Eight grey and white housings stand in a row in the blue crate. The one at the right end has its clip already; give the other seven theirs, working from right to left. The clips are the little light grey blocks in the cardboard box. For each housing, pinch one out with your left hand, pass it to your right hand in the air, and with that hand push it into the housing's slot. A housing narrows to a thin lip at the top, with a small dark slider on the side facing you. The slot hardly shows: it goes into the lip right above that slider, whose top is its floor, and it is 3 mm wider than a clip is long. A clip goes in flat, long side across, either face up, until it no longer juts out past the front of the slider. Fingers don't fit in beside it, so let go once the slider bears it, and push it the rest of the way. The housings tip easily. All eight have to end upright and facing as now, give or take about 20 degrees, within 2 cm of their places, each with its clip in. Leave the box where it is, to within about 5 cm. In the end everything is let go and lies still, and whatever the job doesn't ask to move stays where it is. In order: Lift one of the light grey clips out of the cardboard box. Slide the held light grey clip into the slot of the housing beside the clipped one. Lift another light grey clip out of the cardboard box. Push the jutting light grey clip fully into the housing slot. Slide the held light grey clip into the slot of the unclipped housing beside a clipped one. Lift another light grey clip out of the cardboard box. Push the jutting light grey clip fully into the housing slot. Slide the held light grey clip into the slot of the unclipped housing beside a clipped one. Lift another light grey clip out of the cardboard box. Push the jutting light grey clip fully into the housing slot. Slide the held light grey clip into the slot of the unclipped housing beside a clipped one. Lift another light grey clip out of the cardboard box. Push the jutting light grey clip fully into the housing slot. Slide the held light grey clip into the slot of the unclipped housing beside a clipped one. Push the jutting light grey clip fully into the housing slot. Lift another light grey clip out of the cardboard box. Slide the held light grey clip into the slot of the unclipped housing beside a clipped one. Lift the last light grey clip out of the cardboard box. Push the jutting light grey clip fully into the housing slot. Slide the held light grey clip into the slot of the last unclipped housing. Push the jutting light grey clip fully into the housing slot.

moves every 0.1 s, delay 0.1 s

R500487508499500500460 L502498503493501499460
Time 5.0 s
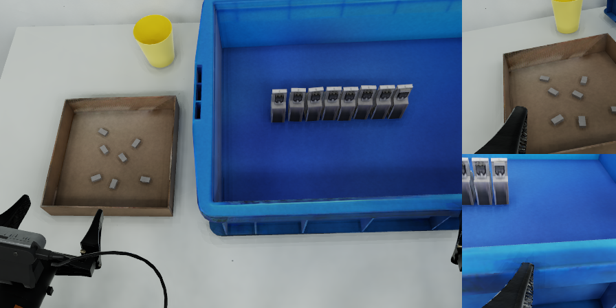C563 R585646299517537591598492484100 L434644306513531594597514482100

R500475516498499500460 L505497506485501499460
R500472516500499500460 L505495506487501498460
R500469522503499500464 L506493508488501498461
R500470528504499500478 L509495510487502497475
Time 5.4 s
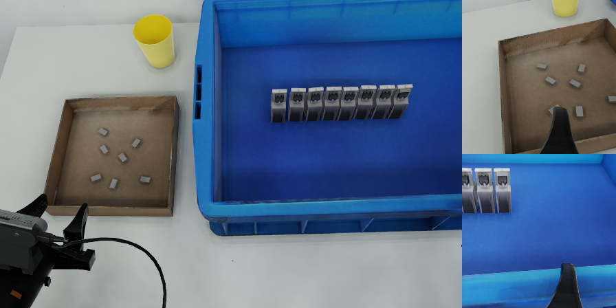C563 R585640303516540590599493486044 L434644307513543589597513479045

R500467533506499500493 L511494512485502496491
R501474524506499500500 L508495509490501497500
R493482526505497502500 L509497510489500496500
R486490531503494505500 L511499512487500496500
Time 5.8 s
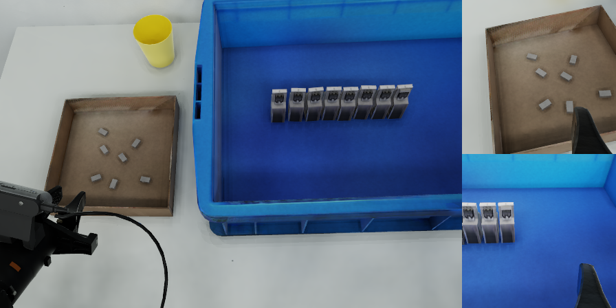C563 R585633311515537592599494487030 L437642310515554583597509476029

R479491538504493508500 L512498515485500497500
R484490528504495506500 L508497511490500498500
R481495525503496506500 L508500512490499499500
R475501525501495505500 L511503514487499499500
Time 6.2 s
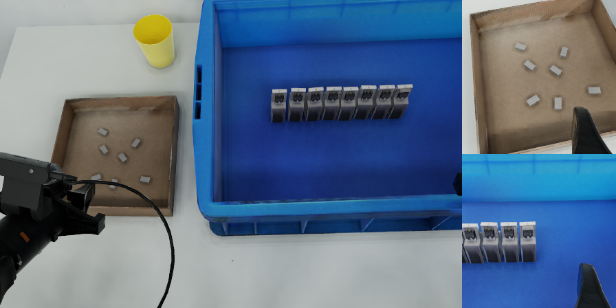C563 R580631321506537593600500494030 L440642314517566573597502476029

R469505529500494505500 L513504517485498498500
R479501522501497503500 L509502513490499499500
R479501521500500500500 L510504514490498499500
R475503522499501498500 L512507516488497500500
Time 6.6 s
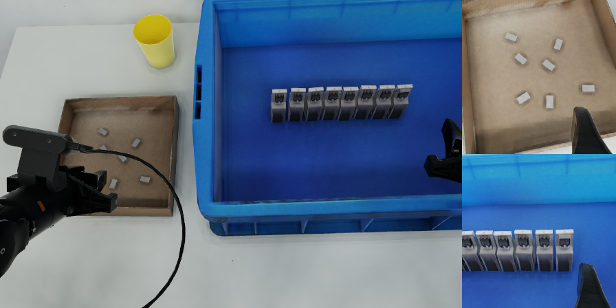C563 R571633329496538592600507501030 L443644318516576563597499477029

R469506524498500497500 L515508520485496500500
R481504517499502498500 L510505514489497500500
R478501515498503497500 L511507516490496501500
R472500516496505495500 L514511518488495501500
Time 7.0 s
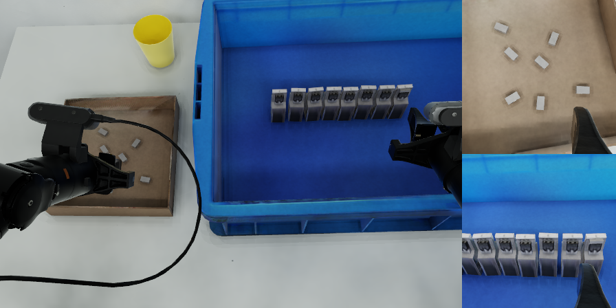C563 R561636335496542591600506502030 L447647323513585552598497481029

R468499516495506494500 L516511522488495502500
R478501512496506495500 L512509517490496502500
R490501506498503496500 L511507515493495502500
R499501503 L510507515494495502500
